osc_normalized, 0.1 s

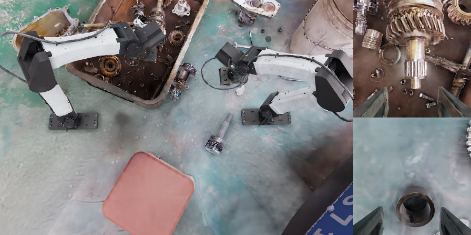R 163 -256 34, 23 2 -97, 8 -100 0, 59. L 242 86 124, 45 -5 -89, -13 -99 -2, 54. Camera -240 -30 894, 27 0 -96, -2 -100 -1

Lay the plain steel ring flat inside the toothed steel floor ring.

[0.000, 0.000, 0.000, 0.000, 0.000, 0.000, -0.17, 0.000, 0.000, 0.000, 0.000, 0.000, 0.000, -0.12]
